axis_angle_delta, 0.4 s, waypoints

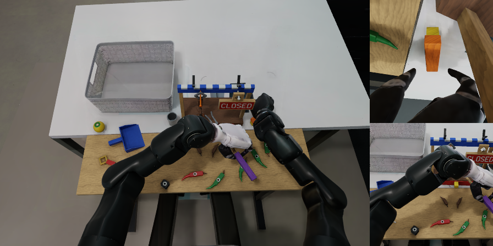R 574 -296 56, 16 -47 -87, 94 33 0, 48, tips 2 82 169, 2 147 186, -10 96 122, -27 101 119, -48 106 117. L 381 -158 148, -29 -12 -95, 29 -96 3, 18, tips -4 105 163, -3 144 171, 7 109 114, 24 112 115, 42 111 114. Camera 146 -12 862, 45 2 -89, -4 -100 -4

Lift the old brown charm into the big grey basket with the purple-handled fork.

right position: 0.0 -0.1 0.0; rotation: 0.63 -0.63 -0.45 0.2; gripper: 4.5; thumb: 0.0 -0.1 0.0; index: 0.0 0.0 0.0
left position: 1.1 0.8 -0.6; rotation: 0.11 -0.74 -0.67 0.8; gripper: 0.0; thumb: 0.0 0.0 0.0
